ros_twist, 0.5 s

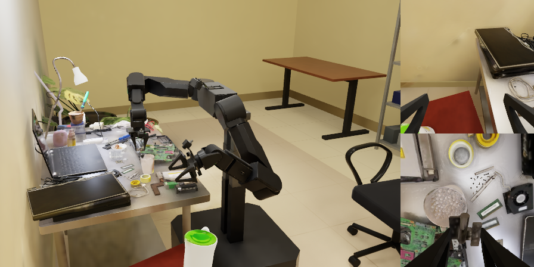R 496 -9 126, 2 11 -99, 100 -7 1, 38. L 431 411 174, 93 -1 -37, 0 -100 3, 99. Base. Camera 741 1657 806, -30 -89 -34, -95 31 0

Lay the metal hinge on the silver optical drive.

right_twist: {linear: {x: -0.166, y: 0.153, z: -0.023}, angular: {x: 0.16, y: -0.03, z: -0.14}}
right_gripper: {position: 0.027}
left_twist: {linear: {x: 0.000, y: 0.000, z: 0.000}, angular: {x: 0.00, y: 0.00, z: 0.00}}
left_gripper: {position: 0.099}
cmd_vel: {linear: {x: 0.000, y: 0.000}, angular: {z: 0.000}}
